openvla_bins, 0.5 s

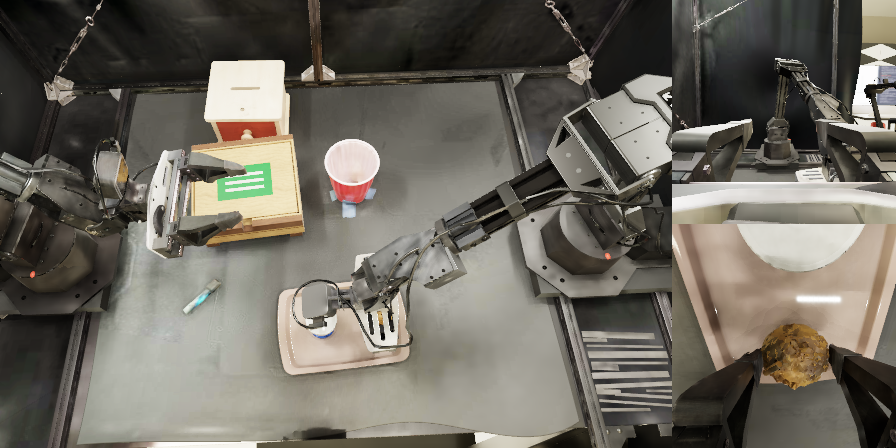R 71 158 789, 5 43 90, -10 -90 43, 50. L -131 -41 610, 95 -15 -29, 0 90 -44, 62. Camera 818, -1 -43 -90

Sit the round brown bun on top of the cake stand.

102 113 90 130 128 129 164 128 128 128 128 128 128 255
